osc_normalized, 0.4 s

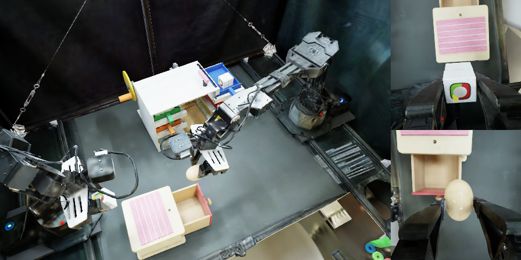R -114 65 201, -1 38 -92, 100 -4 -2, 36. L -124 315 261, -3 -43 -90, -100 8 0, 37. Camera -447 227 889, 54 -25 -80, -43 -90 0

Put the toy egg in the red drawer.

[-0.127, 0.093, -0.106, 0.014, -0.015, -0.032, 0.15, 0.000, 0.000, 0.000, 0.000, 0.000, 0.000, 0.11]
